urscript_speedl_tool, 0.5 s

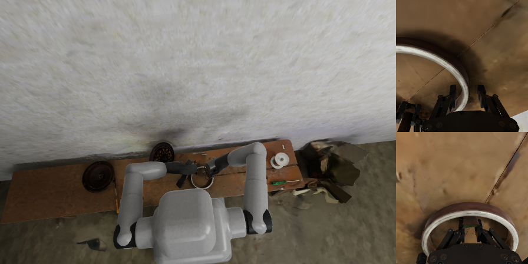R 52 1375 258, -8 100 -5, 50 0 -87, 17. L -53 1373 282, 9 99 12, -79 0 62, 34. Camera 1393, -1 92 39, 100 1 0

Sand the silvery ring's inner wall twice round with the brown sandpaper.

speedl(in_tool([0.000, 0.000, 0.000, 0.00, 0.00, 0.00]), a=5) # right
rq_move(255) # right
speedl(in_tool([-0.051, -0.010, 0.007, 0.09, 0.01, 0.70]), a=5) # left
rq_move(136) # left
